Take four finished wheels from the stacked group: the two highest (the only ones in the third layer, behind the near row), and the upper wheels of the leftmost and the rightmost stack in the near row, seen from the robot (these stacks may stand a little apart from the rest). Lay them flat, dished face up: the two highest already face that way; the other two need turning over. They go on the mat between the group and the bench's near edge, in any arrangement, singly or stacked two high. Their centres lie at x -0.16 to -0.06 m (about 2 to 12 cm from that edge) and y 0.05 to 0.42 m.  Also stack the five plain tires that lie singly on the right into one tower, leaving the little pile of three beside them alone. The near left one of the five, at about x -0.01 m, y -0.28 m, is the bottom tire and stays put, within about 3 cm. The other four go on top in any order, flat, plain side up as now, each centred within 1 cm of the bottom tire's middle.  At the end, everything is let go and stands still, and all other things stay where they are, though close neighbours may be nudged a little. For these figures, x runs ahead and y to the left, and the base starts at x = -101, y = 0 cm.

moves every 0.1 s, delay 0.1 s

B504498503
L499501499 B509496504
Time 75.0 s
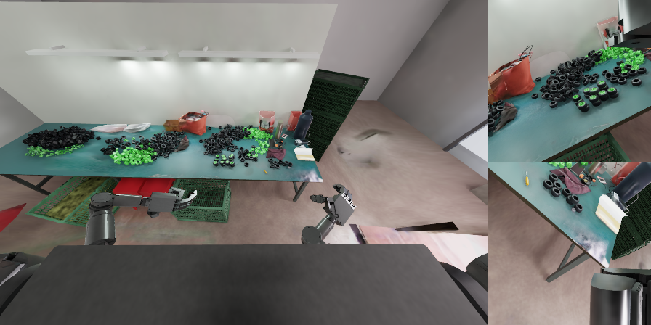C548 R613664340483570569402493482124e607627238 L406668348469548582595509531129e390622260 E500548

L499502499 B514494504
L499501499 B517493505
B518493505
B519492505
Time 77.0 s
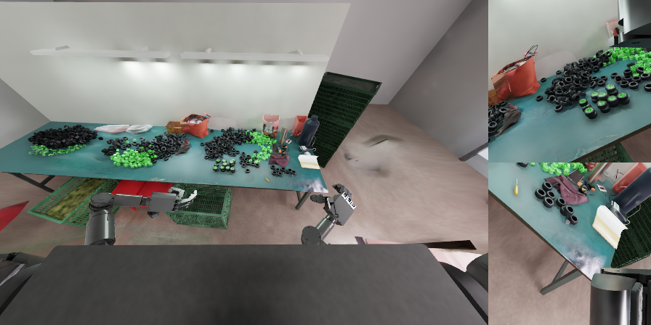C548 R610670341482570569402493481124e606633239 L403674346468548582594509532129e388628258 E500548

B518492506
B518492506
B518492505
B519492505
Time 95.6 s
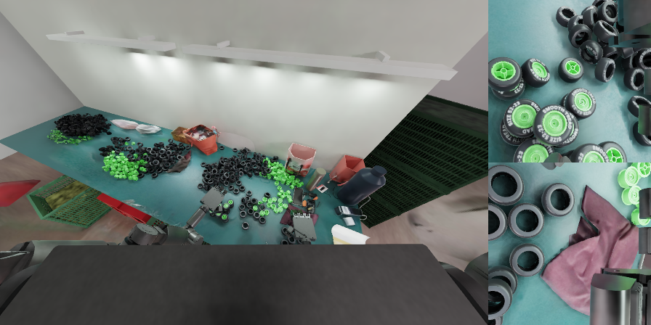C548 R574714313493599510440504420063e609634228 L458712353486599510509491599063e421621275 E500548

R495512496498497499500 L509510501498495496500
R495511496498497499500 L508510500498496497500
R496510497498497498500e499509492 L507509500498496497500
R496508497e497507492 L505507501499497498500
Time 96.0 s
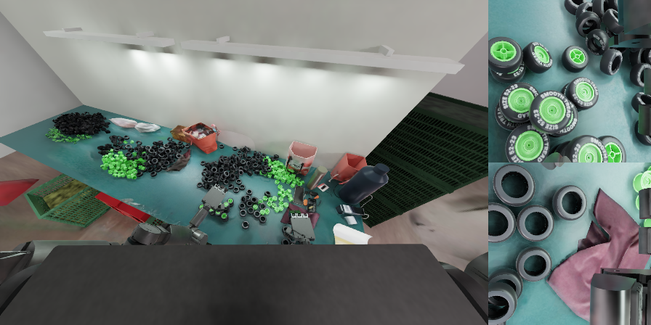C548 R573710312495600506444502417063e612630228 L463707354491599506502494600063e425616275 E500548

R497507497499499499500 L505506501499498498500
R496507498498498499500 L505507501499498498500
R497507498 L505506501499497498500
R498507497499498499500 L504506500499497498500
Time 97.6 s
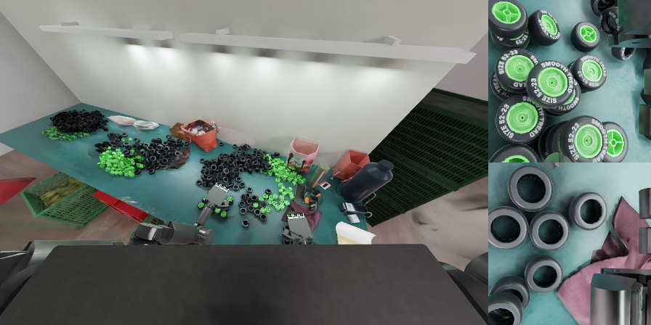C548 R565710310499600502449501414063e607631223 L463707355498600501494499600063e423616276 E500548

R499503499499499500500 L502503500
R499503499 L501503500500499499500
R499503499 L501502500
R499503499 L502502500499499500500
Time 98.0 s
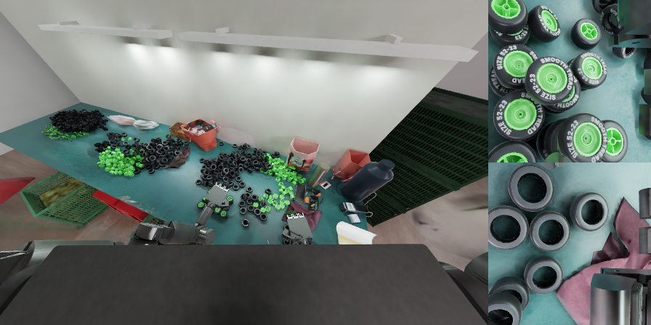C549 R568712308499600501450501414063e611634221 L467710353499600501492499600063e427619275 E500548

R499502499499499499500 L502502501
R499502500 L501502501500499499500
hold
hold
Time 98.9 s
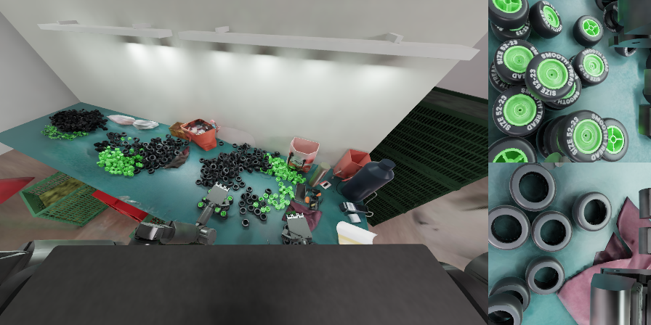C549 R570713310501600501445501417063e606634223 L468710353499600500491499600063e428618275 E500548

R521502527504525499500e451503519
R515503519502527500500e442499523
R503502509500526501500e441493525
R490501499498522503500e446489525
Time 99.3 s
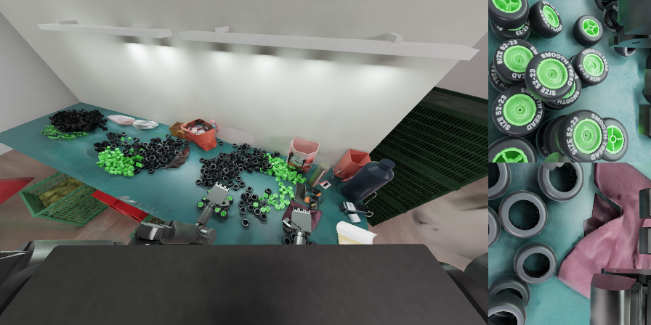C549 R577715318503600503418504443064e587633230 L468709353499600500491499600063e428618275 E500548

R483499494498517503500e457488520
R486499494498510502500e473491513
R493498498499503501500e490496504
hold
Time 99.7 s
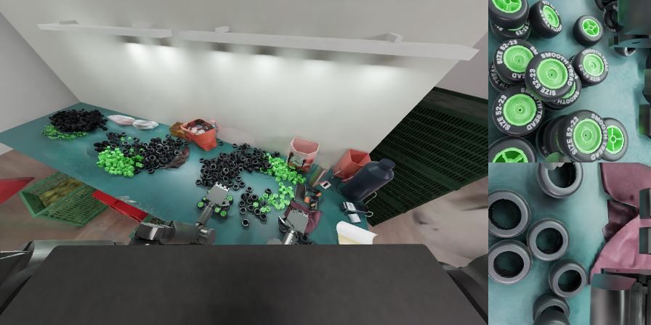C549 R572714316499600500410499457064e574630237 L468709353499600500491499600063e428618275 E500548

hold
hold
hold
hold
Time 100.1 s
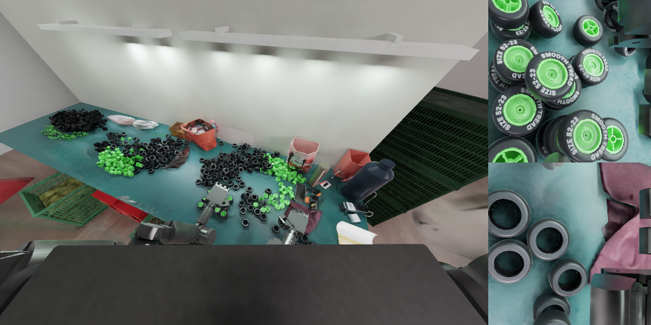C549 R572714316499600500410499457064e574630236 L468709353499600500491499600063e428618275 E500548

hold
R504503499501499500500e504502499
R515509497502495499500e516506492
R529516493502490498500e532510483
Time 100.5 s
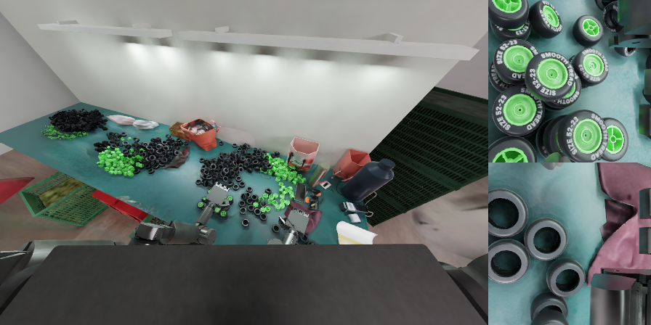C549 R574715316500600502411501454064e579631234 L468709353499600500491499600063e428618275 E500548

R537520486502485498500e546511475
R538520481501482498500e554509471
R534519476499480499500e555504472
R527516474497481500500e552499475
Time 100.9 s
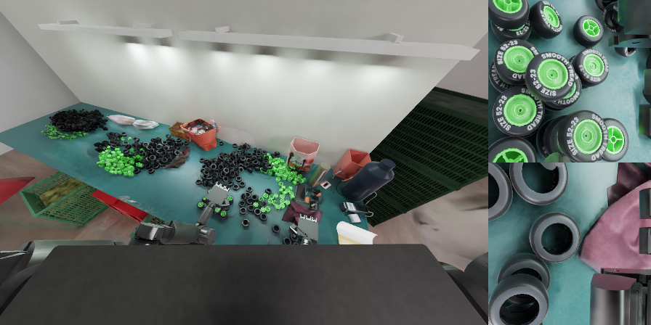C549 R589723308500600504425503434064e596634225 L468709353499600500491499600063e428618275 E500548

R520512476496485500500e542496481
R511507485498490500500e525497489
R504503494499496500500e510499496
hold
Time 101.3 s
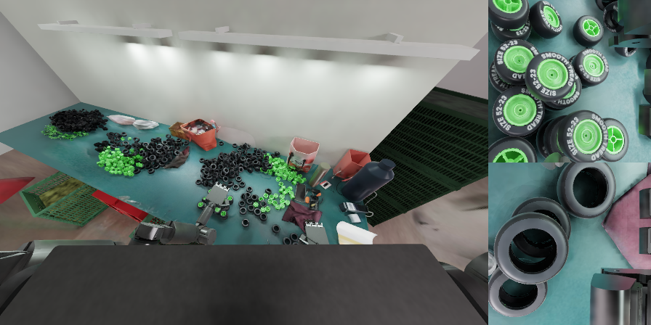C549 R595726302500600500436500423064e609633219 L468709353499600500491499600063e428618275 E500548

hold
hold
hold
R500500500500500500493 L503503502500500500492
R500500500500500500493 L504506503500500500492
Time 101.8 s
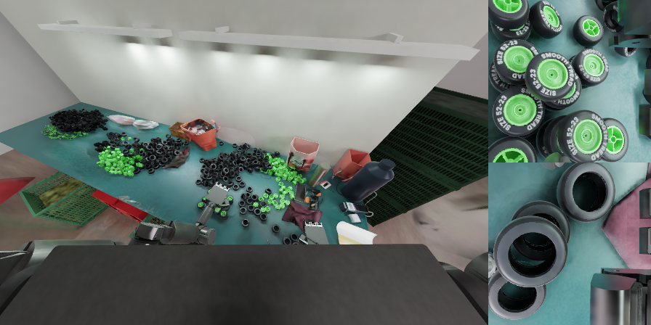C549 R594726302500600501436500423059e609634219 L468710354500600501491499600061e428619275 E500548

R500502499 L504507503
L504507503
L504506503
R500497500 L503505503
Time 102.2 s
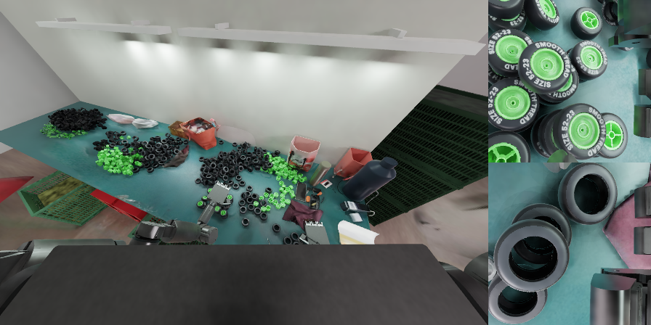C549 R593721303499600500436500423055e610630216 L469706355500600500491500600054e428615276 E500548

R500497500 L502504502
R500498500 L501505501
R500499500 L501505500
R500500500 L500505500
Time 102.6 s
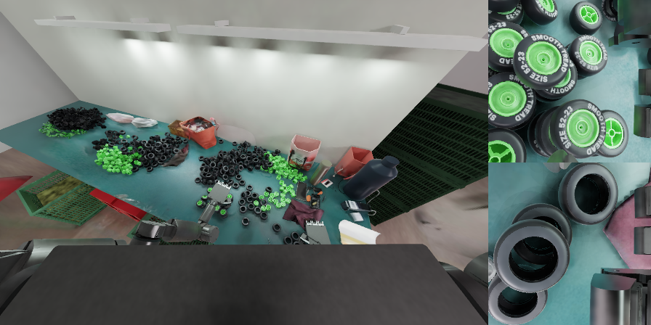C548 R589721303499600500436500423055e606632216 L466708357500600500491500600054e424617278 E500548

R500500500 L500504500
R500501500 L500504500
R500501500 L500504500
R499501500 L500504500
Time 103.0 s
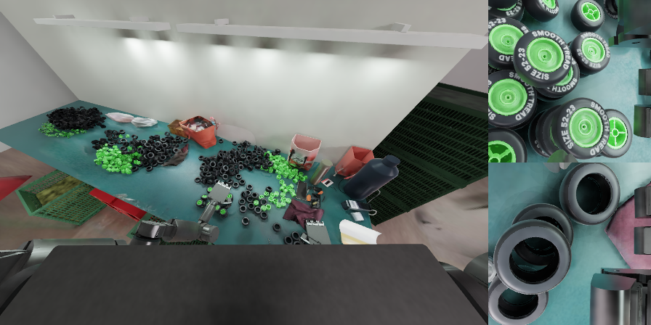C548 R589721303499600500436500423055e607631215 L466708357500600500491500600054e424617278 E500548

L500502500
R500500500 L500502500
R500501500 L500503500
R500501501 L500503500
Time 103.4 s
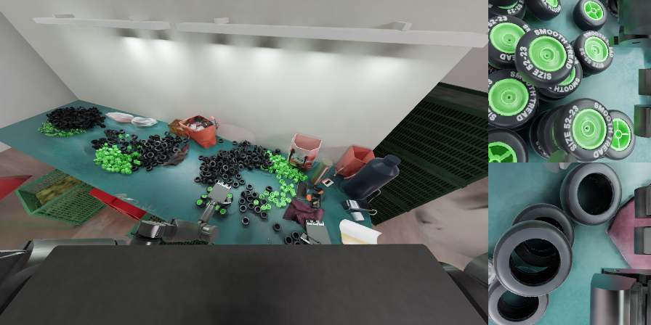C548 R593716304500600500437500423055e612627216 L470704356500600500490500599054e429613277 E500548

R500502501 L500503500
R500502500 L500503500
R500502500 L500503500
R500502500 L500503500
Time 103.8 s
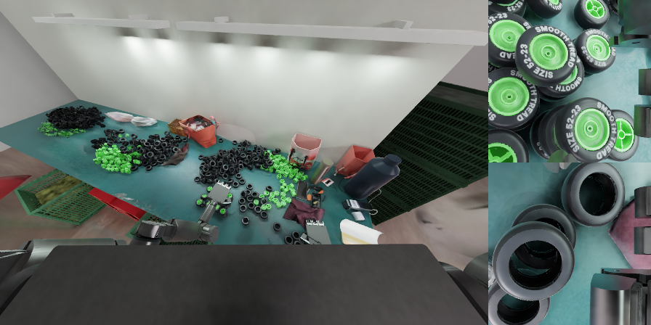C548 R593716304499600500437500423055e612627216 L470704357500600500490500599054e429613277 E500548

R500502500 L500503500
R500502500 L500503500
hold
hold
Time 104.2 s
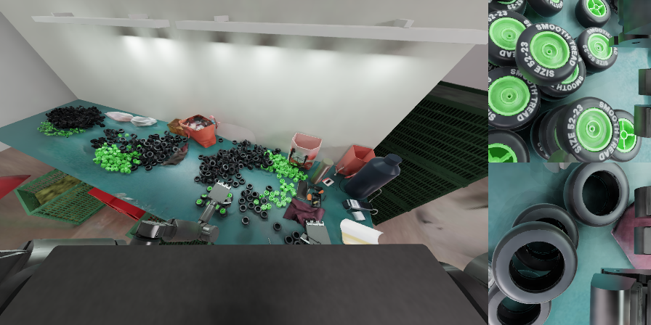C548 R591717301500600500436500423055e608628213 L468704355500600500491500600054e426614276 E500548

hold
hold
hold
hold
hold
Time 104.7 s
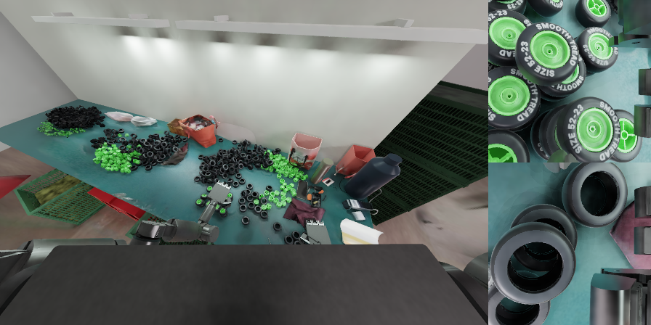C548 R591716302499600500436500423055e609628213 L468704355500600500491500600054e426614276 E500548

R501502500 L500502501
R502503500 L499503501
R501502500 L499503500
R500502500 L500503500
R500503500 L501503500
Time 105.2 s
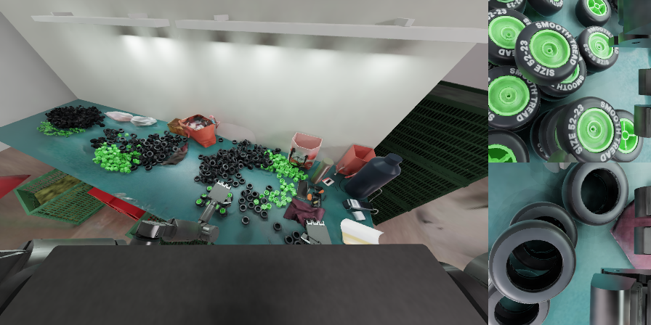C548 R591717302499600500436500423055e609628213 L468704355500600500491500600054e426614276 E500548

R500504500 L500503500
R500502500 L500503500
R500502500 L500503500
R500503500 L500503500
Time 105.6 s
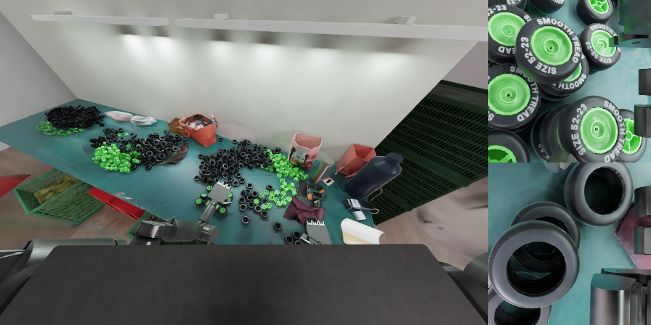C548 R591716302499600500436500423055e609628212 L468704355500600500491500600054e426614276 E500548

R500503500 L500503500
R500503500 L500503500
R500503500 L500503500
R500503500 L500503500
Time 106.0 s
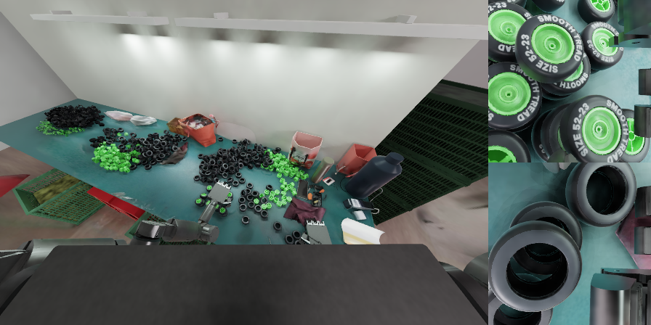C548 R592716303499600501435500424055e610627213 L469703357500600500492500600054e427613278 E500548

R500502500 L500503500
R500503500 L500504500
R500503500 L500503500
R500502500 L500502500
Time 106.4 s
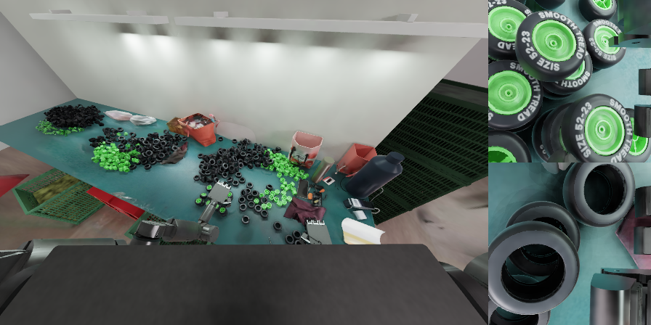C548 R592715303499600501435500424055e610627213 L469704357500600500492500600054e427613278 E500548

hold
hold
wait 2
R500501500500500500490 L500501500500500500490
R499501499500500500490 L500501500500500500490
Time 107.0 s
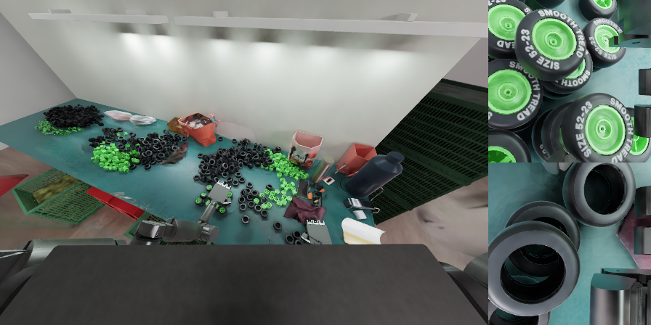C548 R592715303499600501435500424050e610627213 L469703357500600500492500600049e427613278 E500548

R500501500500500500490 L500501500500500500489
R500501500500500500491 L500500500500500500491
hold
R500501500500500500506
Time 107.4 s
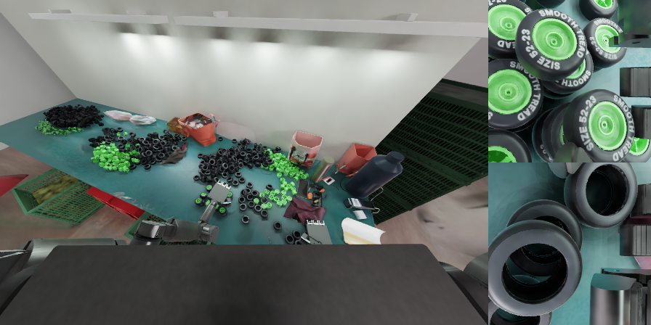C548 R593715303499600501435500424039e610627214 L470703357500600500492500600037e427612278 E500548

R499496503500500500506 L500496500
R497490505500500500506 L500491500
R498480503500500500506 L500472500
R499472501500500500506 L500457500
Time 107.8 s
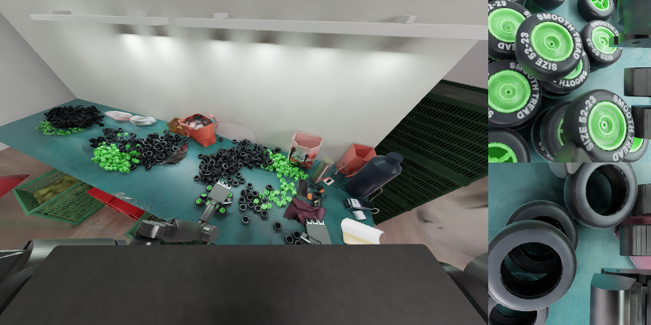C548 R592713304500600500435500424039e610626212 L471699359502600502491498600036e423610282 E500548

R499471499500500501506 L490456492498500502500e446463555
R500472499500500501505 L485452493497499502500e459458547
R500471499500500500505 L491451500
R499471499500500500506 L498452502
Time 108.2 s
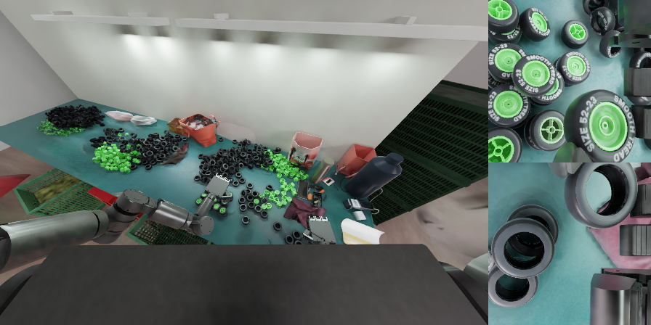C548 R591702303500600501436501423039e611624204 L468680356501600501491499600036e408598297 E500548

R499472499500500501506 L499453501
R500472499500500501506 L498452502
R500484499500500501506 L498473501
R499496500500500501506 L498493501
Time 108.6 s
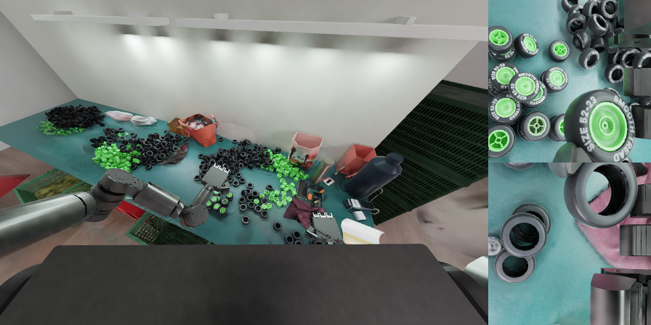C548 R591691303500600501436501424039e612621198 L469662357502600502491498600036e403586304 E500548

R499500500500500500506 L498502499
R500500500500500500506
R500500500500500500506
R500500500500500500505 L495507498e500505498
R500500500500500500505 L483525496500498500500e496518492
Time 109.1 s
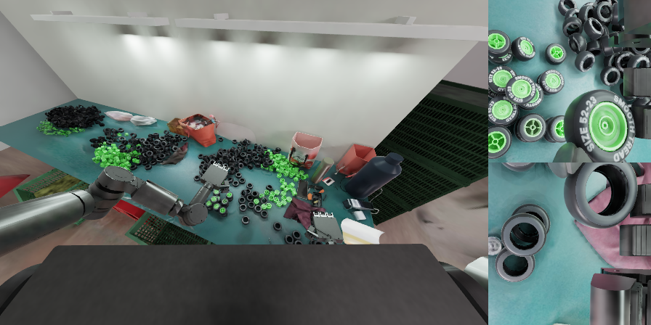C548 R591691303500600501436500423039e613621198 L468663356501600501491499600036e402588303 E500548

R500500500500500500506 L467547489501496500500e492535483
R500500500500500500506 L456564476501497501500e488547473
R500500500500500500506 L451572461501500502500e485552464
R500499500500500500506 L451572447501503502500e484551457
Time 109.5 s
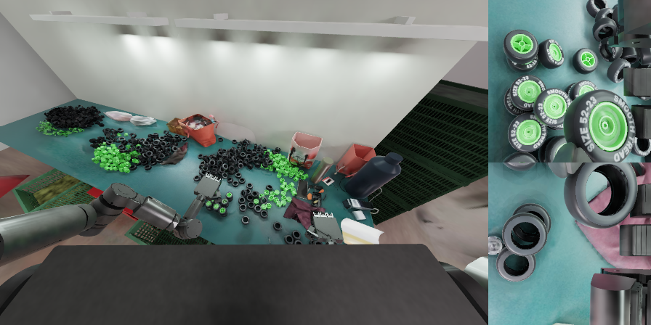C548 R591691303500600501436500423039e613621198 L451688348501600503487497599036e398602293 E500548

R500499500500500500506 L457565436500506501500e485545454
R500500500500500500506 L465554433498508501500e486536456
R500500500500500500506 L476539441498508500500e489526464
R500500500500500500506 L486523461498506500500e493515477
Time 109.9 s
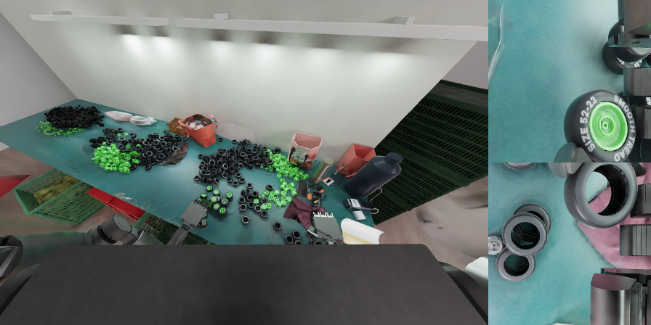C548 R591691303500600501436500423039e613621198 L436711322501600501497499600036e392618278 E500548

R500500500500500500505 L495509484e497505491
R500500500500500500505 L499501498
R500499500500500500506
R500500500500500500506
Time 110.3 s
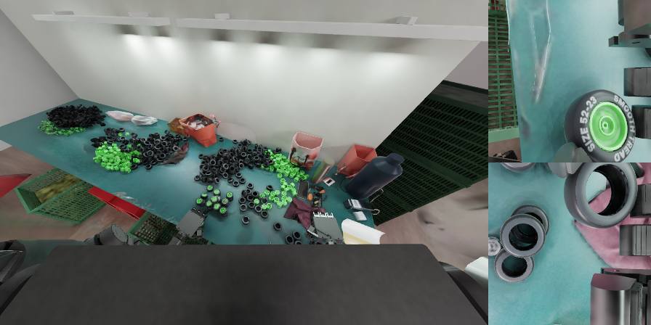C548 R591691303500600501436500423039e612621198 L435714317500600500500500600036e391620273 E500548

R500500500500500500506
R500499500500500500506
R496503499500500500506e498501501
R488513497499499500506e494504505
R477523494498496500506e490507509
R467528492499495500506e487509513
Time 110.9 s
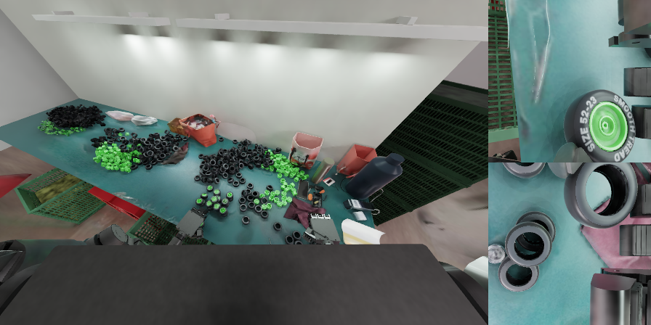C548 R586697301499600499438498422039e610622200 L435714317500600500500500600036e391620274 E500548

R461529491500493499505e484511516
R459525492501492499505e484510517
R461520494501492500506e485509516
R468514496501493500506e488506513
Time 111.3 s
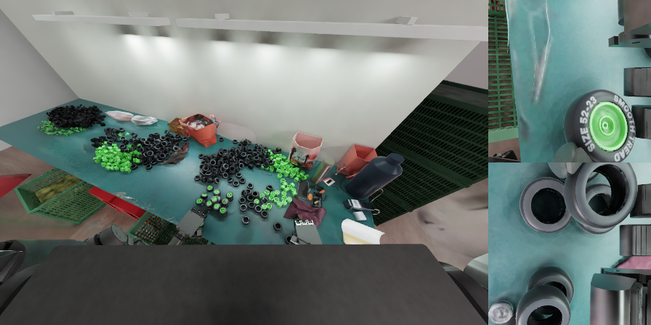C548 R569708297500600499447499415039e605626206 L435714317500600500500500600036e391620274 E500548

R480507497501496500506e492504508
R493502499501498500506e497501503
R499500500500500500506
R500500500500500500506
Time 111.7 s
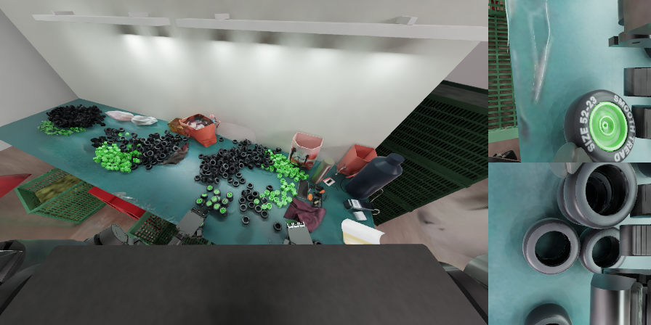C548 R564710297499600500450500413039e602627208 L435714317500600500500500600036e391620274 E500548

R500500500500500500506
R501500500500500499505
R500499500500500500505
R500500501500500500506 L500502500
R501501501500500500506 L500503500
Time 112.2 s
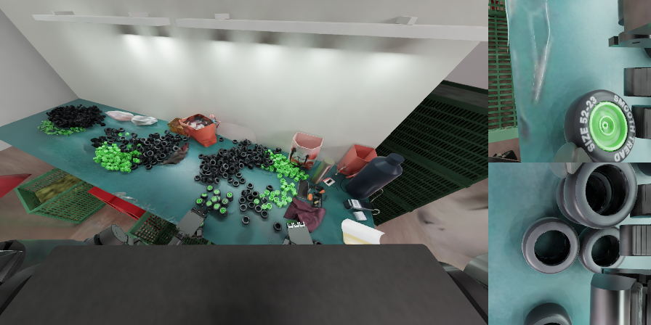C548 R564710297499600500450500413039e602627208 L434714318500600500500500600036e391621273 E500548

R501501500500500500506 L500503499
R500501500500500500506 L500503499
R500501501500500500506 L500503500
R500500501500500500506 L500503500
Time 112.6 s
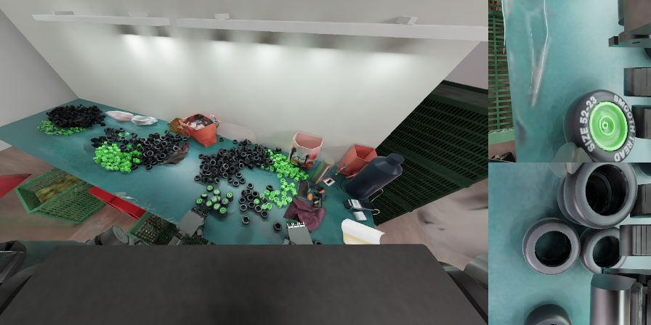C548 R564711297499600500450500413039e602627209 L434715318500600501500499600036e392621272 E500548

R500500501500500500506 L500502499
R500500501500500500505 L500502499
R500500500500500500505
R500501500500500500506 L501501500
